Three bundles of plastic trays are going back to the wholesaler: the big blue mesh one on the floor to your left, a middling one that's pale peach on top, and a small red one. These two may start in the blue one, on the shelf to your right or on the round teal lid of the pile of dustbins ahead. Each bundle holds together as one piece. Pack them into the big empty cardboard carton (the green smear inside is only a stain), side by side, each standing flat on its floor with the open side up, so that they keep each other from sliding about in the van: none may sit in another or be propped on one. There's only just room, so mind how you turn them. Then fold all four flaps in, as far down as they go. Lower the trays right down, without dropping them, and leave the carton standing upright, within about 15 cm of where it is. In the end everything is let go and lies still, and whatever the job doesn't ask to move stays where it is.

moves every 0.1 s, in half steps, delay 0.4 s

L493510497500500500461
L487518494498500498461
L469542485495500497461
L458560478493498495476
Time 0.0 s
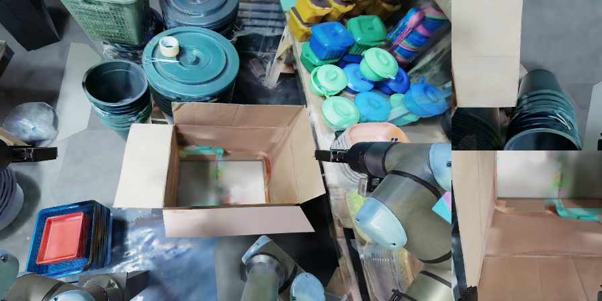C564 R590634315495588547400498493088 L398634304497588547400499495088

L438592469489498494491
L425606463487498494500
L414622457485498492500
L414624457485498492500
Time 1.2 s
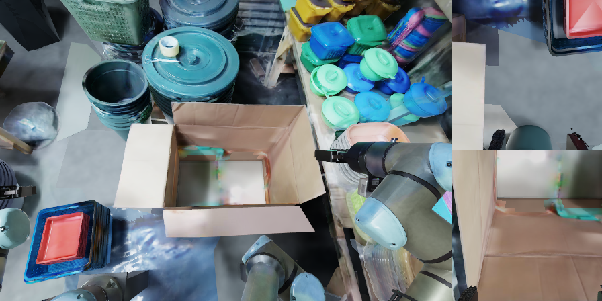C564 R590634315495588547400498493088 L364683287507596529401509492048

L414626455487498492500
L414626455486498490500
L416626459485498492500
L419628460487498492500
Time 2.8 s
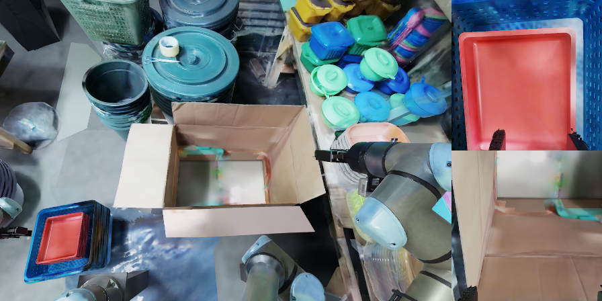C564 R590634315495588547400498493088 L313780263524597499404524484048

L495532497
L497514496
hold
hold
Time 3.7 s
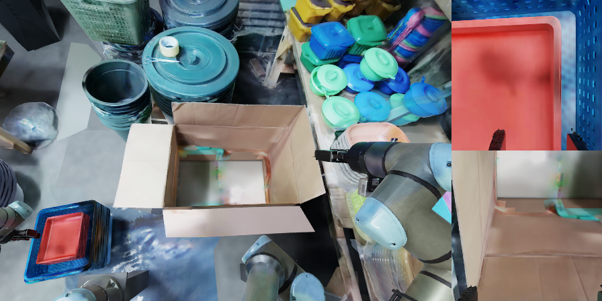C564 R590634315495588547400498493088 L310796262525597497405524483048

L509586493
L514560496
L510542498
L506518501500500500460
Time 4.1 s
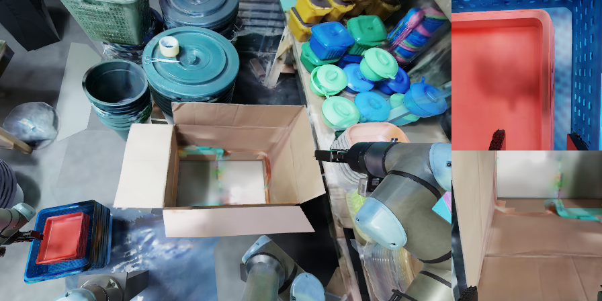C564 R590634315495588547400498493088 L308810261526597497405525480048

L505510503500500500460
L503502504500500500460
L503502504500502498468
L502502502500502498483
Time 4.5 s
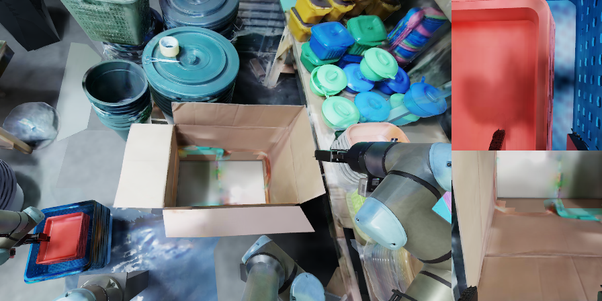C564 R590634315495588547400498493088 L310818259526596497405525480048

L502502502500502500491
L502502502500500500491
L502502502500500500490
hold
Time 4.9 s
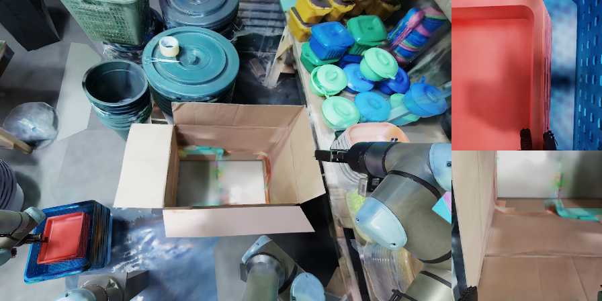C564 R590634315495588547400498493088 L310818260527596497405525480010

hold
hold
L502502502500500500514
L502502502500500500514
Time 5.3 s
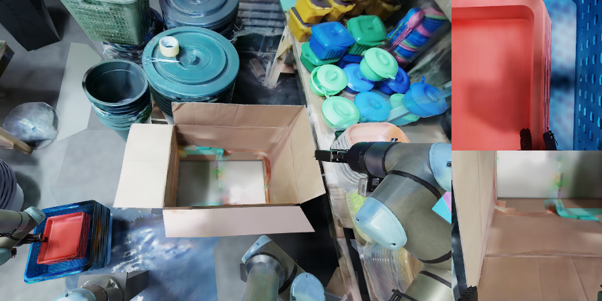C564 R590634315495588547400498493088 L310818260526596497405525480010

L504506501500500500514
L504508499500500498505
L506514499
L504516499
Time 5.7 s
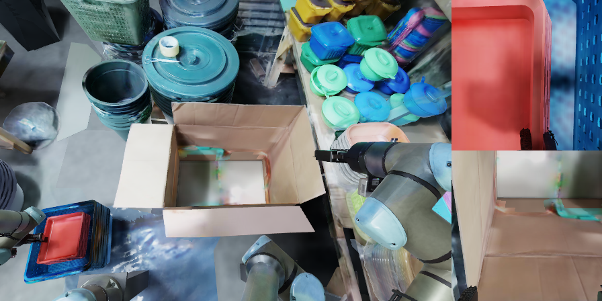C564 R590634315495588547400498493088 L310818260526597497405525480018

L504512499500500500477
L500506500500500500478
L500502500500500500478
L502502500500500500488
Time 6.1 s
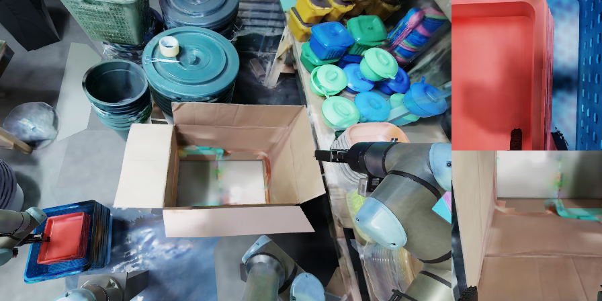C564 R590634315495588547400498493088 L311820260527596497405526480023

L502502500500500500488
L502502500500500500488
hold
hold
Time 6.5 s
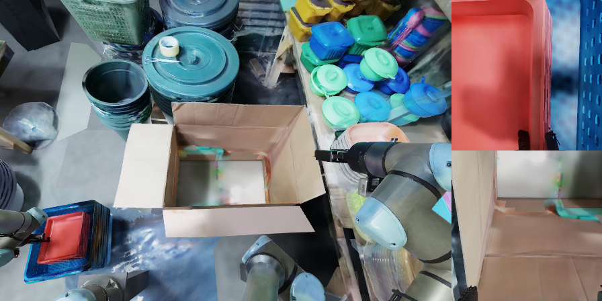C564 R590634315495588547400498493088 L311821260526596497405525480013

L502490500
L502476500
L500442500
L496414503
L501376504
L503356506
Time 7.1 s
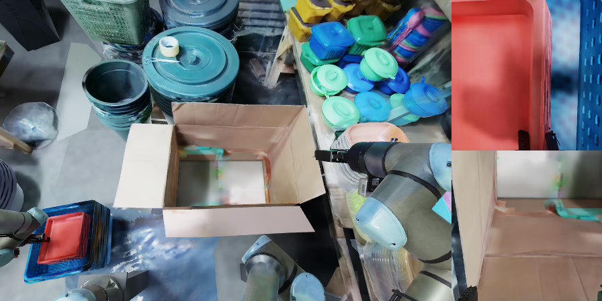C564 R590634315495588547400498493088 L311820259527596497405525480013

L512338510
L516336514502498502490
L529336520502496502490
L534338523503494504490
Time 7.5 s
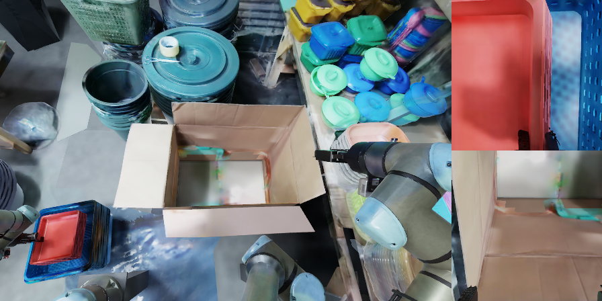C564 R590634315495588547400498493088 L311804260527596497405526480013

L547344529501494504490
L554346532503492504490
L569354538503492504490
L579358540503492504490
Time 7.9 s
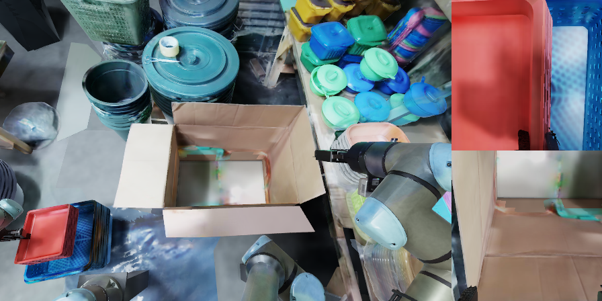C564 R590634315495588547400498493088 L316772263526597498406525478013

L596374545501494504490
L605382550502494502490
L622404554502494502490
L630414556502494502490
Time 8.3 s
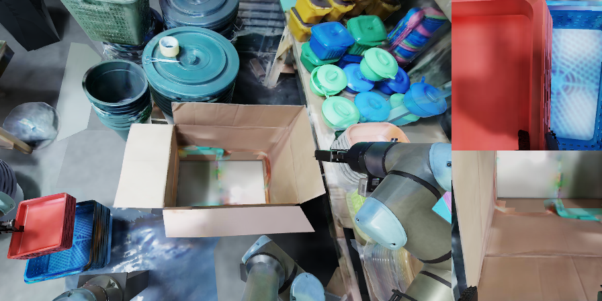C564 R590634315495588547400498493088 L326748268524597500406523474013

R493506505498498500461 L641438557501494504490
R487512510494498499461 L645450558
R470530525486494498462 L651472559500496502490
R457542535479492497478 L651482561
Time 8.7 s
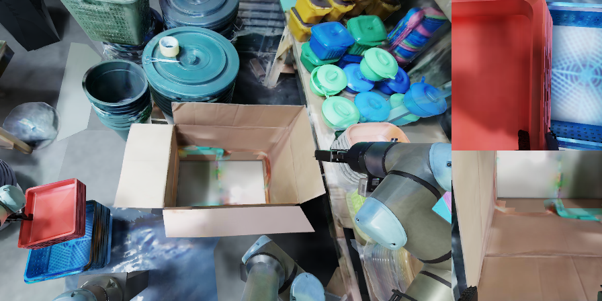C564 R590634315495588547400498493088 L349726278522598502407522470013

R434562553471486498492 L653492559502496502490
R423574563465484497500 L653496559
R410584573459482496500 L653498559502496502490
R408586573457482497500 L653500559
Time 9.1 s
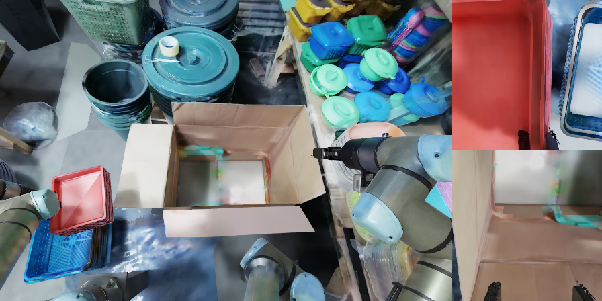C564 R585639319494592540401498490048 L375720289520598503408520467013

R406588574457482497500 L653498557500496502490
R407590576457482497500 L653500557
R407588576459482496500 L653498559500496502490
R407588576457482497500 L653498561
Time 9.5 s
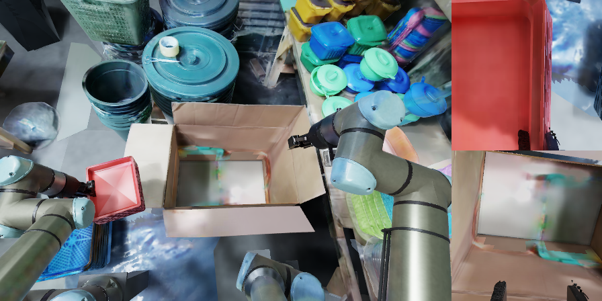C564 R570653331493598516402496480048 L403719300519598505408520466013

R406588574457482497500 L655498560502496502490
R407590576457480497500 L653498561
R411592565461482496500 L655500560502496502490
R415594554465484497500 L653498561
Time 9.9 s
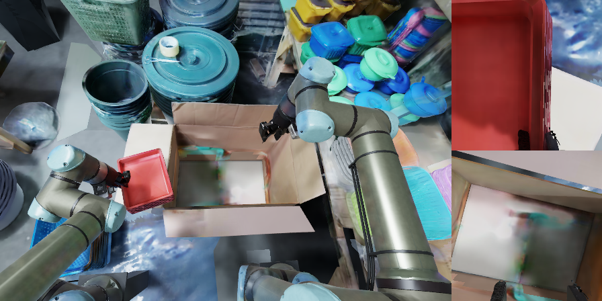C564 R553669345494599489405491470048 L431719310518598505409519464013

R427592526473488498500 L653500559500496502490
R437592510480492499500 L649498557
R451584487488496500500 L629500548
R461576482492498499500 L608498542500498502490
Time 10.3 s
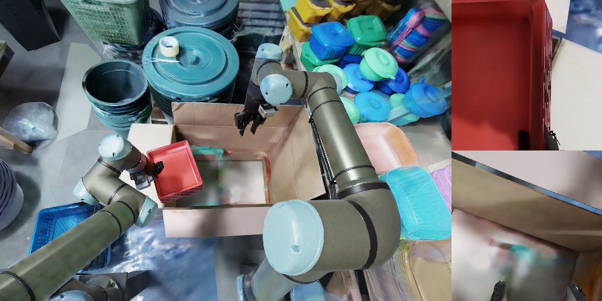C564 R537686357499593464408485463048 L459720321517598506409518462013

R474554478 L573500527
R483540482 L550498518
R493518491 L522500509
R497508496 L511498504
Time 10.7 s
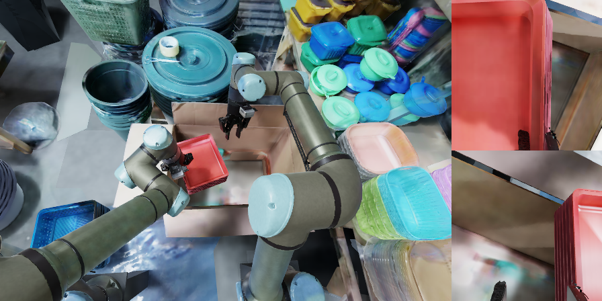C564 R527701356501589455410481461048 L483720330516598506410518461013

hold
hold
hold
R499510496
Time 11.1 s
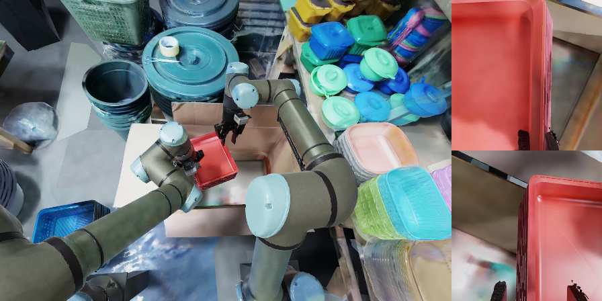C564 R525706354501589454410481461048 L489720332516599507410517460013

R501518492
R503542479
R504556471
R503560469
R504554471
R501538480
R500526486
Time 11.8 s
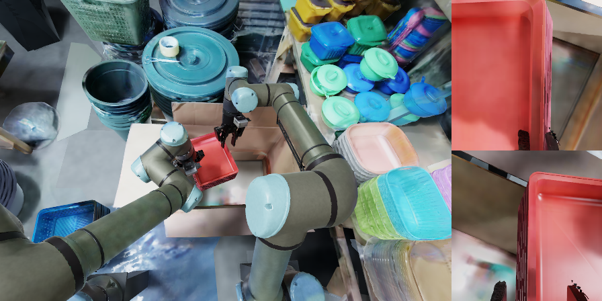C564 R525712351501589454410481461048 L489720332516599507410517460013

R499510494500500500460
R499506496500500500460
R500502498500500500460
R502502498500500498469
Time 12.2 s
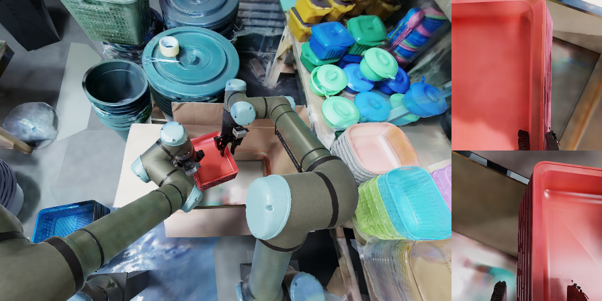C564 R526720348501589454410481461048 L489720332516599507410517460013

R499500496500500500483
R497500496500500500487
R497500496500500500487
R497500496500500500487
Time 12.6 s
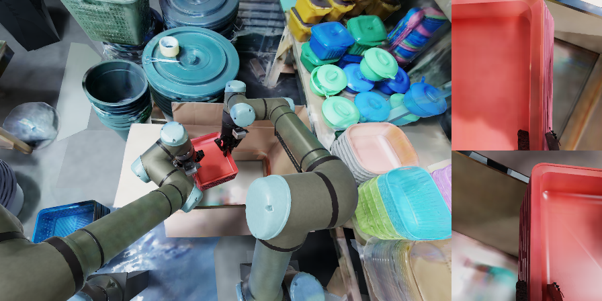C564 R526721347501589454410481461015 L489720332515599507410517460013

R497500496
R497500496
R497500496
R497500496
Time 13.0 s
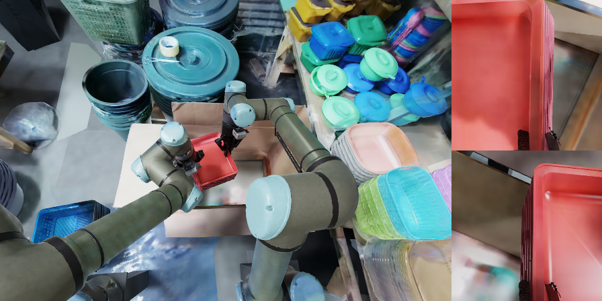C564 R526721347502589455410482461013 L489720332515599506410517460013

R497500496
R497500496
R497500496
R497500496
R497500496
R497500496 L500498502502500498529
R497500496 L500498502502500498529
R497500496 L500498502502500498529
L498502498498500502520
L498504498498500502508
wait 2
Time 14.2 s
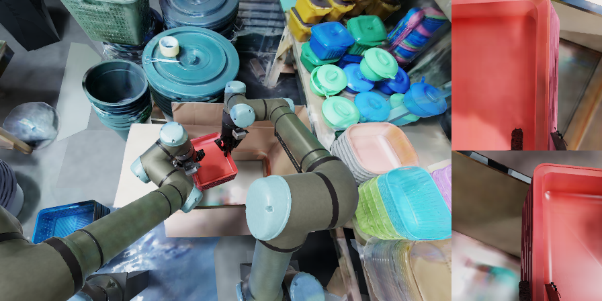C564 R526721347502589454410482461013 L489719333517598507410518460034

hold
hold
hold
hold
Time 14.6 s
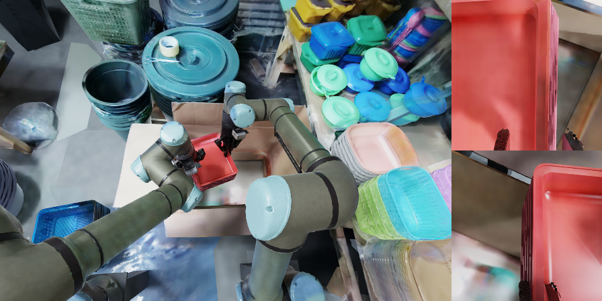C564 R526721347502589454410482461013 L489719332516598507410517460042

hold
L498488498
L496478499
R502510500 L483454495
R504522501 L472440492
R513550504500496500490 L438452481498502500513
R523574506498494500490 L414478471496502501513
R549598515498478500490 L382500458492504503512
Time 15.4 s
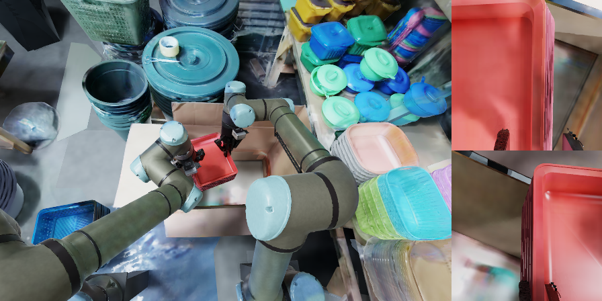C564 R526721347502589454410482461013 L488717331515599506410516460042

R567610524498466500490 L367506452493504505500
R584616531500452498490 L354510448493504505500
R589614535500448498490 L352510449493504505500
R589612535500446500490 L354510448492504503500
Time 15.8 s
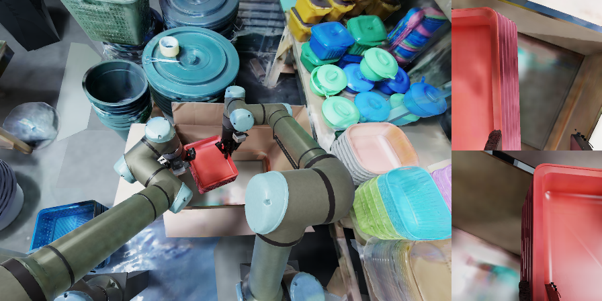C564 R529732348503589454412481457013 L475711326514599504409515461055

R586612531498446500490 L354510448491504506500
R583612527498446500490 L354512446493504505500
R583612525500444498490 L352512447493504505500
R580616520500446500490 L352512447492504503500
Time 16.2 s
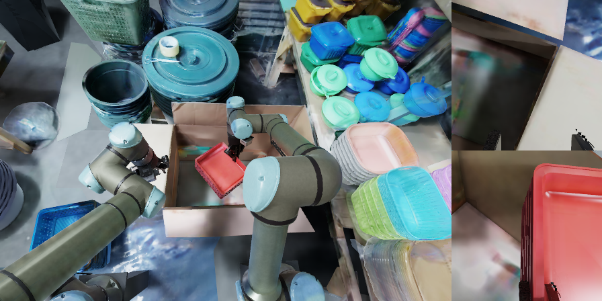C564 R545752354518589458430482431013 L448714317511599498407509464055

R575618514500448500490 L352510449491504506500
R572622507498454500490 L352512447491504506500
R567626501498456498490 L354514446493504505500
R564632494498462498490 L355526444493504505500
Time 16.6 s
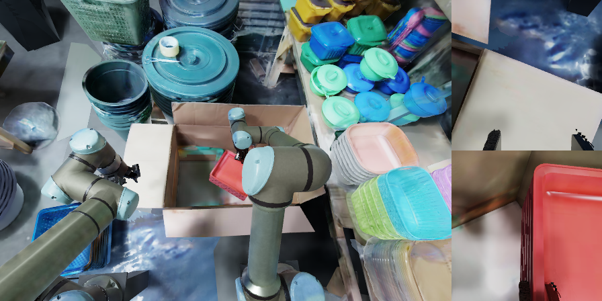C564 R559772359531589467458482411013 L422716307508599492406505466055

R561636488500466500490 L357534444493506505500
R556640481500474500490 L366556444491506506500
R551644476500478500490 L374570445491506506500
R546646470498486498490 L394598446491504506500
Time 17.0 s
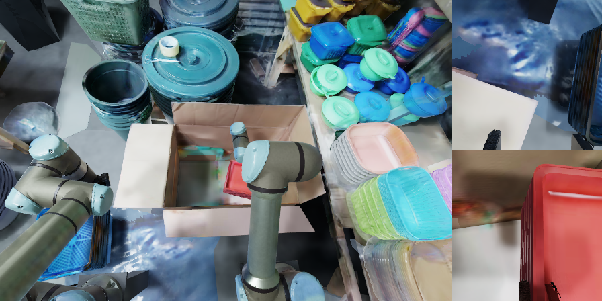C564 R571794360539589477485481403013 L396719297504599487405500469055

R544646471500488500490 L409612448491504506500
R540644469500492498490 L436632453491504506500
R538642470500492500490 L453640459493504505500
R532620475498494498490 L477648467495504505500
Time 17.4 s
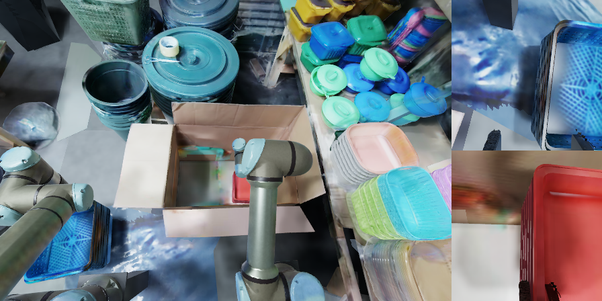C564 R579816357542589482498481402013 L375729289500598482404495472055

R529602477498494500490 L489650471495502505500
R520568483 L504652475495502505500
R514548488 L513652478494502503500
R507520493 L515650479496502503500
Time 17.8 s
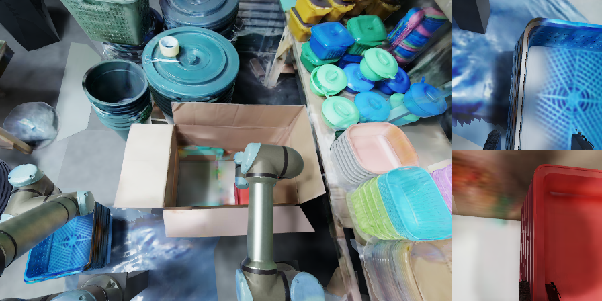C564 R587844352543589485504481402013 L363757280496597476404490475055

R505510495 L514646484496502503500
R504504497 L512624486
R502502498 L511602490496502503500
R502502498 L507566493
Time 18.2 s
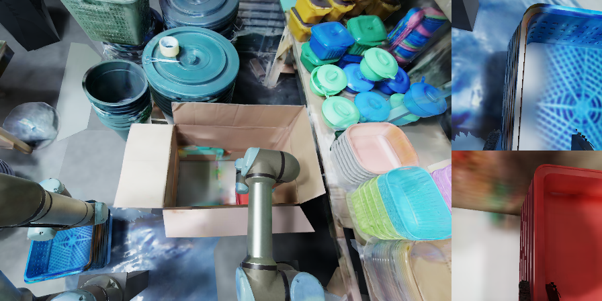C564 R589854350543589485506481402013 L365784275493596473404487477055

R501502496 L504546497
L500520500
L500508502
hold
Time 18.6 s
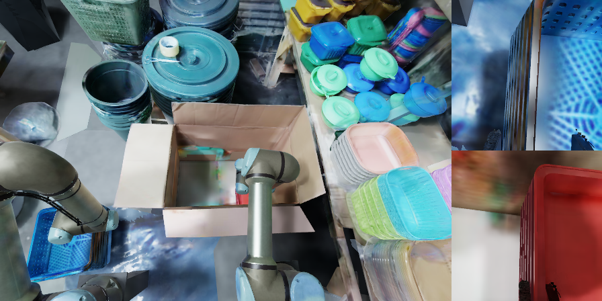C564 R589854350543589485506481402013 L367804273491595471404485478055

hold
hold
hold
hold
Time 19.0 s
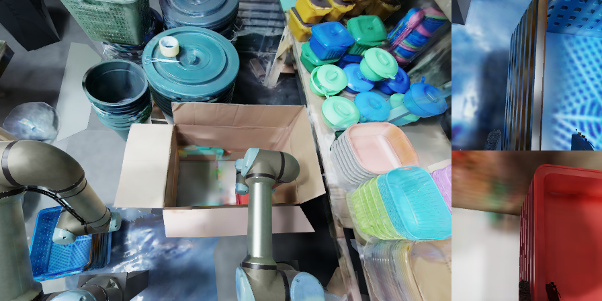C564 R589854349543589485506481402013 L367806273491595471404485478055

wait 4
R502510500
R502520500502498500490
R502536500
R502546500502498498490
R504542499
R504532499
R502518500
R502516502
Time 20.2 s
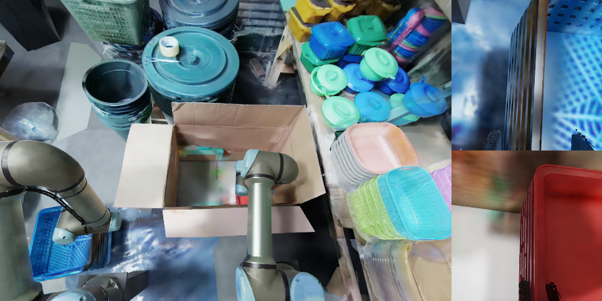C564 R590859349544589486507481402013 L367806273491595471404485478055

R500508502
hold
hold
hold
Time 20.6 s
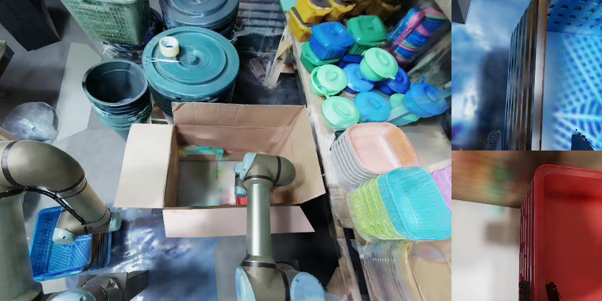C564 R590864349544589486507481402013 L367806273491595471404485478055

R500500500500500500522
R500500500500500500522
R494490503500500500522
R488480504500500500512
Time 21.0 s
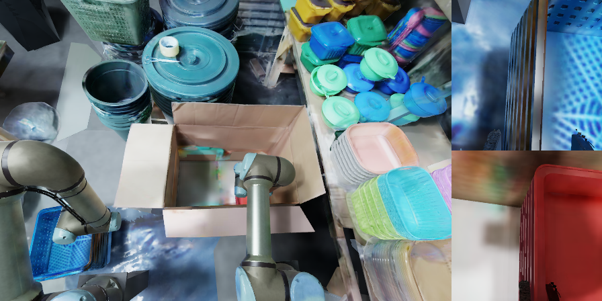C564 R590865349544589486507481402013 L367806273491595471404485478055

R477450508
R469428511
R467392511500498500500
R469370511
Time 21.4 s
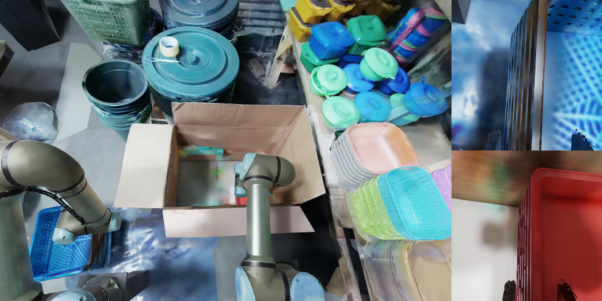C564 R590864349544589486507481402034 L367806273491595471404485478055

R479350507500494502500
R486344504500494502500
R494344499500492502500
R494342501500492502500
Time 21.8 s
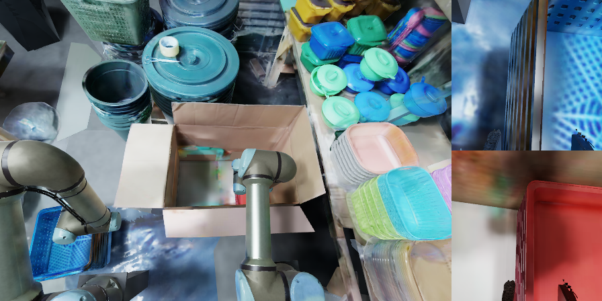C564 R585850350545588486507481402035 L367806273491595471404485478055

R492344499498488502500
R492342501499486504500
R492344499499482504500
R494342501499480504500
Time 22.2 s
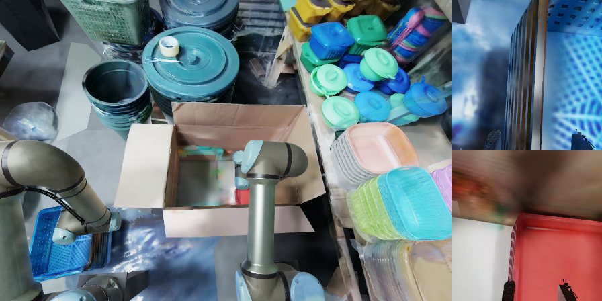C564 R583819350544589488512481403035 L367806273491595471404485478055

R494344499496478503500
R492342499497476505500
R492342499495474505500
R492342499495470505500
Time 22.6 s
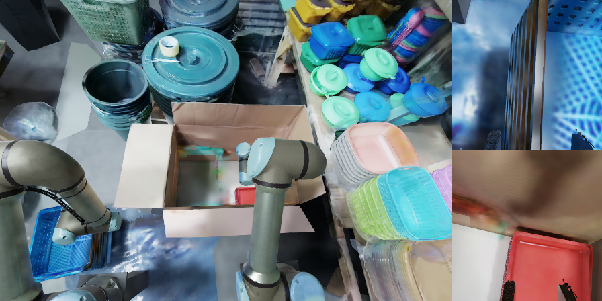C564 R582790350544590491522480405035 L367806273491595471404485478055

R494344499495470505520
R492344499495468507520
R492344499495468507518
R494344499495466505506
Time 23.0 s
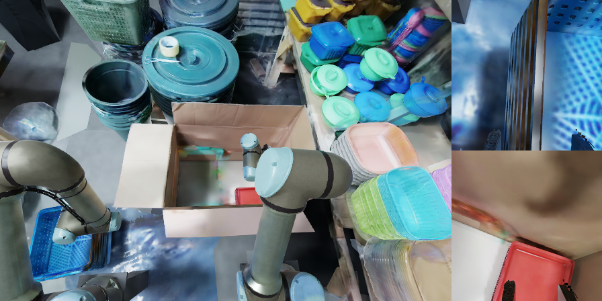C564 R580762350542590495538477410035 L367806273491595471404485478055

R498344498495466505500
R502344500495466505500
R514344500495464507500
R524346498493460505500
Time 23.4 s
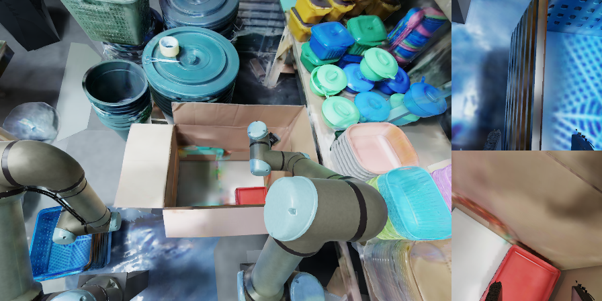C564 R579734350540592501556476421055 L367806273491595471404485478055

R548352496493456505500
R564360496491454506500
R594378493491452506500
R609394495490452504500
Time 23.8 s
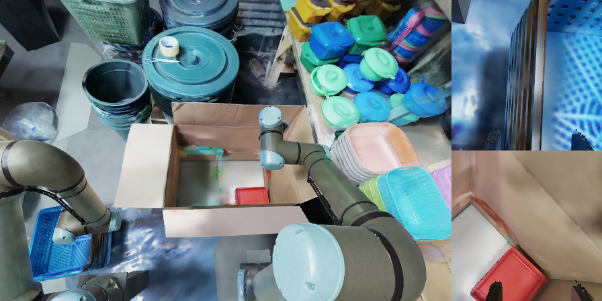C564 R581706349536593505574475437055 L367806273491595471404485478055

R631422493490452504500
R638440492490454504500
R650464490490456502500
R652478490492460499500
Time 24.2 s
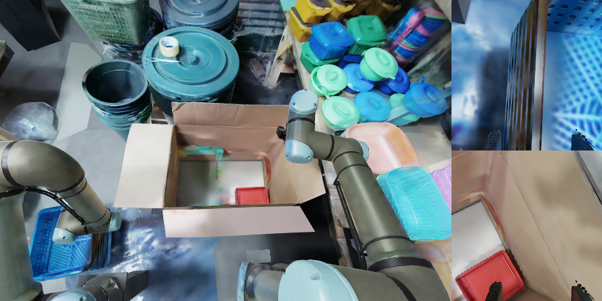C564 R593685349531595509588475460055 L367806273491595471404485478055

R651492492494464499500
R647502493492466501500
R625504494494470501500
R605504496494476501500
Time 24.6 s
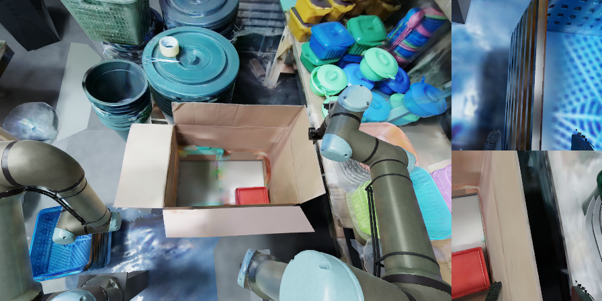C564 R619675347527596511596474488055 L367806273491595471404485478055

R568504497498484500500
R546502499498490500500
R518502501
R508500501
